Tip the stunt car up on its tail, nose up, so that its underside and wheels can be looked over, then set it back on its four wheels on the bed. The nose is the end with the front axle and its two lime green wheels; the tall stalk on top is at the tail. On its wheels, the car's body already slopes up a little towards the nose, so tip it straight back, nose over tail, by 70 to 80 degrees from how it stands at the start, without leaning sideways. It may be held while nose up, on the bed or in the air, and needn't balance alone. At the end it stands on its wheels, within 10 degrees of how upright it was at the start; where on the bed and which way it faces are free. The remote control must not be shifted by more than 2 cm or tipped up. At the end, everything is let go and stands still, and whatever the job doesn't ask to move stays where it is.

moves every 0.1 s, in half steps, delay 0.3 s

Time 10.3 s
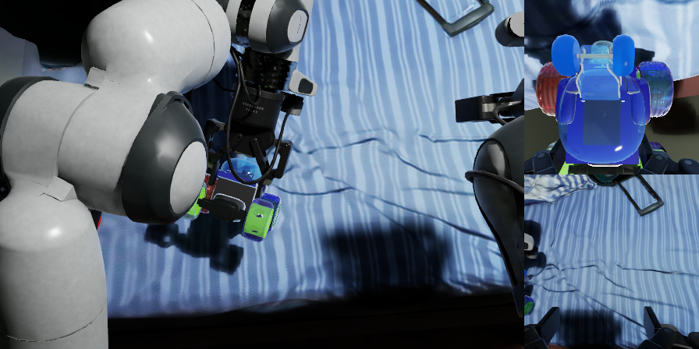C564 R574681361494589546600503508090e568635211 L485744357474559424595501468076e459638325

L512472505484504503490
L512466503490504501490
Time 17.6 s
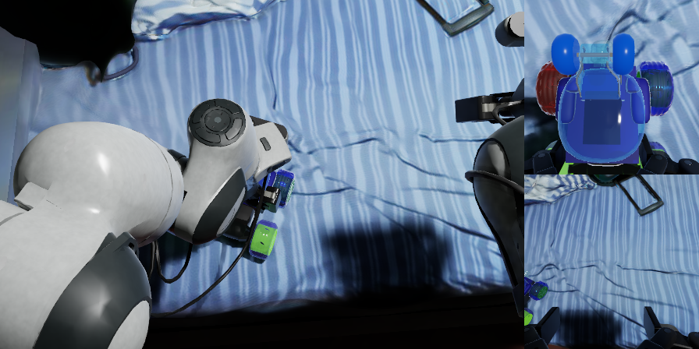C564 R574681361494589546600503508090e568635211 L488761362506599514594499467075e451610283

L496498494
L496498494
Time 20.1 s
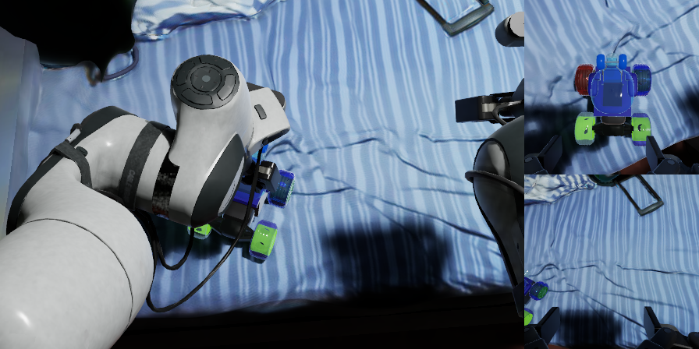C564 R574681361494589546600503508090e568635211 L485731359504599516594501467089e446609251

L504506504
L502502502
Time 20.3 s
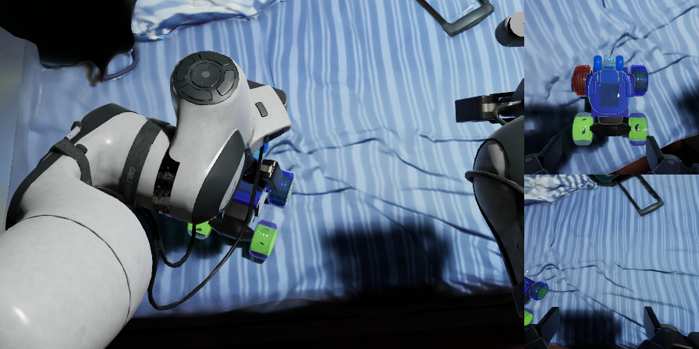C564 R574681361494589546600503508090e568635211 L486731359505599515594500466089e446609252

hold
hold
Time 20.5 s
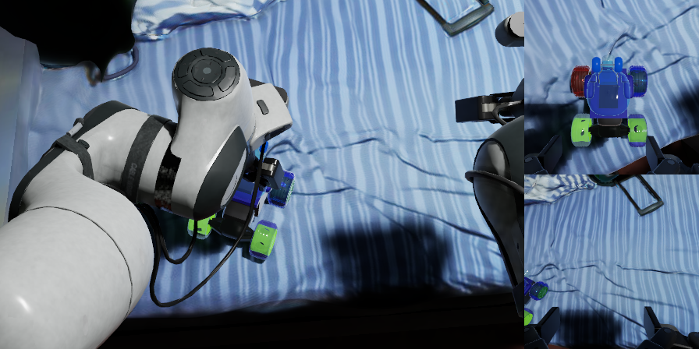C564 R574681361494589546600503508090e568635211 L487731359505599514594499466089e446608253

L498498498
L498498498
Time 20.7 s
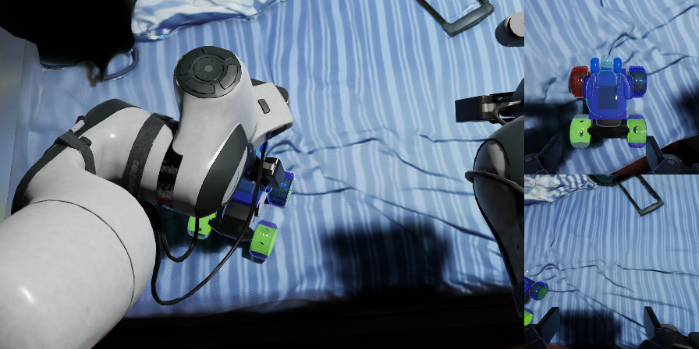C564 R574681361494589546600503508090e568635211 L487732360506599513594499466089e446608255

L498498498
L498498498
L498498498
L498498498
L498498498
L498498498
L498498498
L498498498
L498498498
L498498498
L498498498
L498498498
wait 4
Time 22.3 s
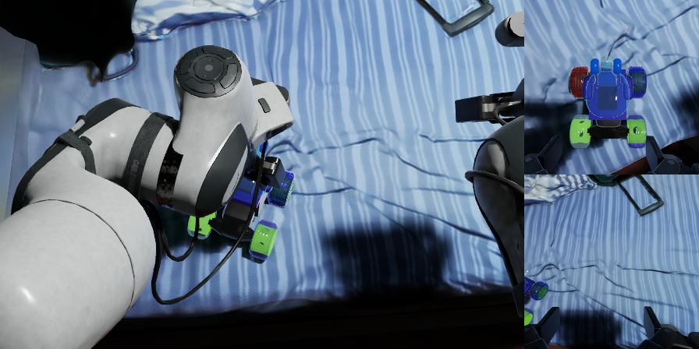C564 R574681361494589546600503508090e568635211 L487732360506599513594499466089e446608254

hold
hold
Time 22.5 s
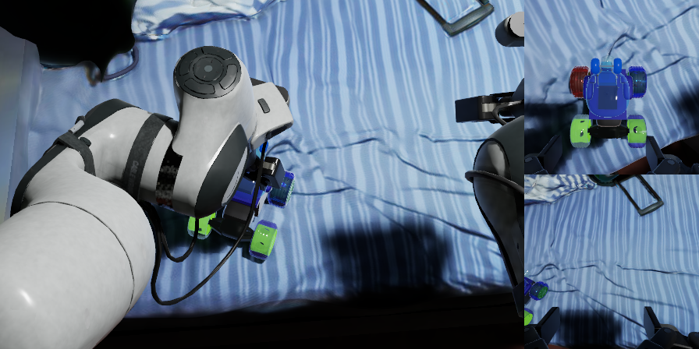C564 R574681361494589546600503508090e568635211 L487731360506599514594499466089e446608254

hold
hold
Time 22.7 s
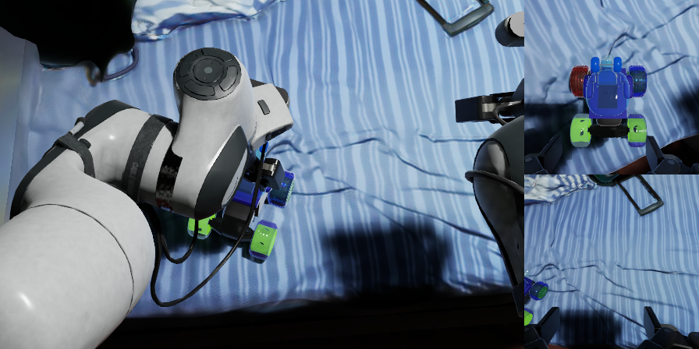C564 R574681361494589546600503508090e568635211 L487732359505599514594499466089e446608254

done
